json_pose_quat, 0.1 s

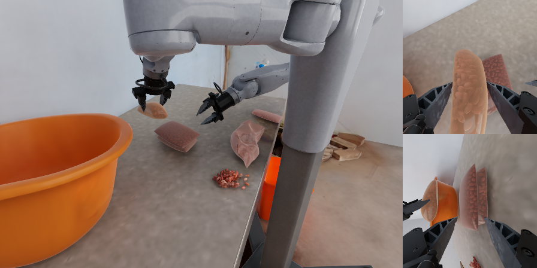R 397 63 90, 24 87 -42, -7 -42 -91, 49. L 443 260 177, 40 -8 -91, -21 -98 0, 62. Camera -205 701 486, 60 -64 -47, -73 -68 0
{"right": {"position": [0.397, 0.063, 0.090], "rotation": [0.531, -0.838, 0.097, -0.083], "gripper": 0.049}, "left": {"position": [0.443, 0.260, 0.177], "rotation": [0.020, 0.973, -0.105, 0.205], "gripper": 0.062}}

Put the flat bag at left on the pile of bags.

{"right": {"position": [0.391, 0.051, 0.090], "rotation": [0.530, -0.837, 0.106, -0.088], "gripper": 0.060}, "left": {"gripper": 0.022}}
